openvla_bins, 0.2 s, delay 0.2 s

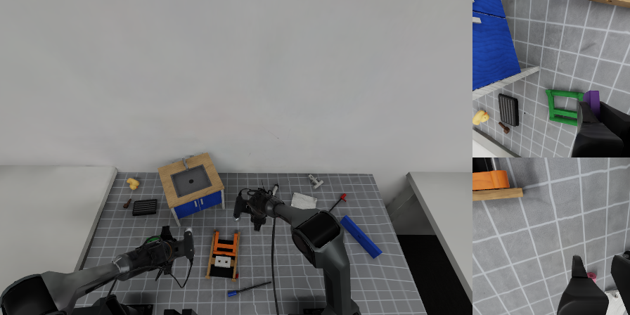R 90 226 971, 9 43 90, 19 -89 41, 34. L -218 307 839, -6 29 96, 10 96 -28, 10. Camera 965, 0 -63 -78

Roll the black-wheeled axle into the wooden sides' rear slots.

128 128 128 128 128 128 90 146 119 137 135 145 124 0
